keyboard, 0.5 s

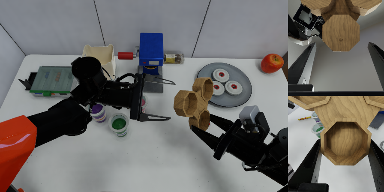R 147 439 178, -73 22 65, 68 28 67, 59. L 57 373 205, 99 -1 -15, 12 -51 85, 77. Camera 656, 0 86 50, 100 0 0

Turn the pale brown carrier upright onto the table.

R> x41 L> a5 r1 w1
